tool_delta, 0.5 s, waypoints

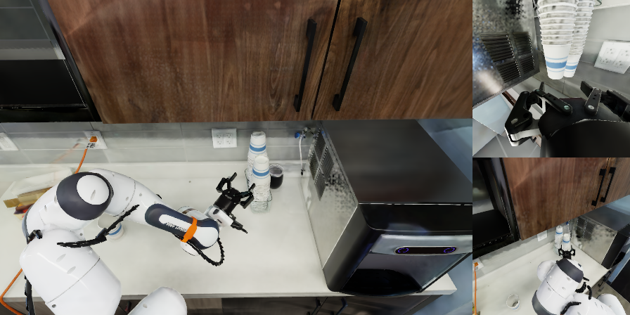R 32 767 685, 59 -28 75, -79 0 62, 89. Camera 1043, 0 69 72, 100 1 0

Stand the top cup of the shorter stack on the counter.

R508493498502502498499
